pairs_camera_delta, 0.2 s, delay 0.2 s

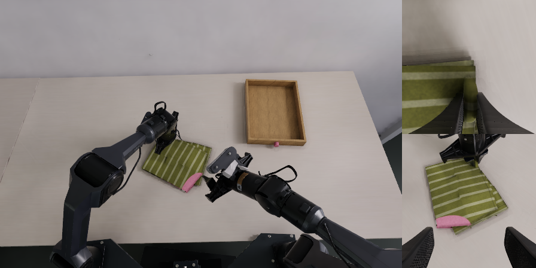R 42 103 725, -50 -10 86, 69 -64 33, 71. L -126 12 959, -7 23 97, 38 -89 24, 12. Camera 887, -1 -46 -89

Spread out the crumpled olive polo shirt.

R: position x=+0 y=+0 z=+0 rotation rx=+0.1 ry=+0.0 rz=+0.1 grip=-1 | L: position x=+16 y=-25 z=-4 rotation rx=+2.8 ry=+5.5 rz=+6.7 grip=-12
